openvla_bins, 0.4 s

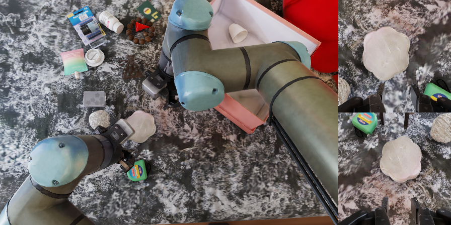R -22 -35 657, -21 44 87, -75 -64 15, 37. L -130 97 641, 15 7 99, 68 72 -16, 43. Camera 702, 2 -25 -97

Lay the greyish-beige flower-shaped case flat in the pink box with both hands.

118 133 137 128 128 128 110 124 122 131 131 131 114 109
